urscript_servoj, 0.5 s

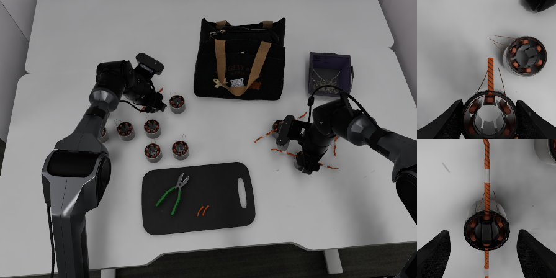R joints 13 110 -66 -2 49 -48, 336 -210 57, 1 1 -100, 90 -43 1, 62. L joints -10 133 -113 -11 54 35, 529 185 70, 26 -20 -94, -63 -77 -1, 46. Camera -3 56 897, 44 -2 -90, -7 -100 -1
servoj([0.2224, 1.9234, -1.1598, -0.0370, 0.8473, -0.8313]) # right
rq_move(99) # right
servoj([-0.1825, 2.3202, -1.9733, -0.1949, 0.9495, 0.6047]) # left
rq_move(140) # left

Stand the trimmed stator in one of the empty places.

rq_move(96) # right
servoj([-0.1533, 2.3945, -2.0378, -0.2408, 0.9372, 0.6828]) # left
rq_move(255) # left
